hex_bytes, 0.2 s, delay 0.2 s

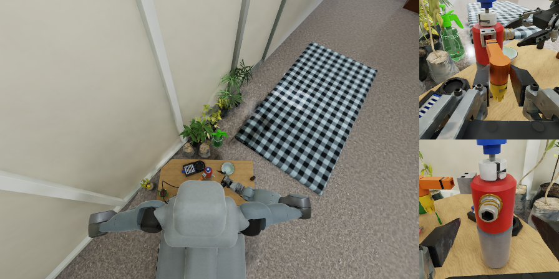R 57 1317 305, -82 26 50, 52 0 85, 90. L -78 1296 233, 73 26 64, 66 1 -75, 24. Camera 1557, 2 91 42, 100 -2 0

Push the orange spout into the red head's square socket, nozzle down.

7EC7F88B48057FA7FF1CC800800800800800800FFF
